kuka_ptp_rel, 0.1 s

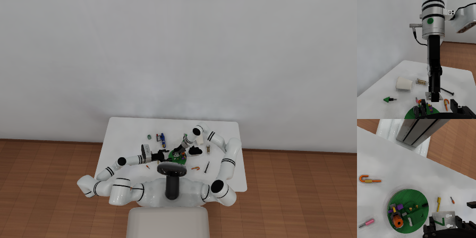R joints 66 86 -130 -76 98 74 216, 307 -18 207, -14 40 -91, -31 85 42, 45. L joints -7 -79 127 104 -116 -30 80, 287 40 227, 31 -85 -43, -94 -35 0, 51. Camera -149 -22 1473, 50 0 -86, 1 -100 1

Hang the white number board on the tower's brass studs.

R: PTP_REL {A1 0.13, A2 0.02, A3 0.01, A4 0.03, A5 0.01, A6 0.04, A7 0.00}
R: GRIP(32.7)
L: PTP_REL {A1 -0.13, A2 -0.09, A3 -0.01, A4 -0.10, A5 -0.01, A6 -0.02, A7 0.03}
